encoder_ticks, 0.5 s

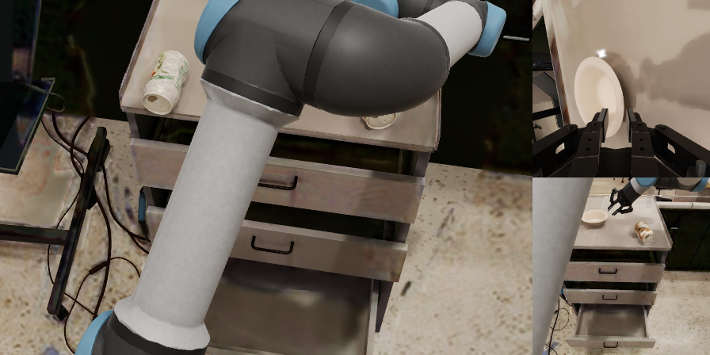R joints -202 -41 71 -112 -46 -10, 800 3 845, 18 67 -72, -18 -69 -70, 22. Camera -247 -56 1764, 59 7 -80, 12 -99 0
-252,1580,2851,768,1520,1935,22

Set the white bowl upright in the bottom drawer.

-212,1630,2861,668,1524,1993,22
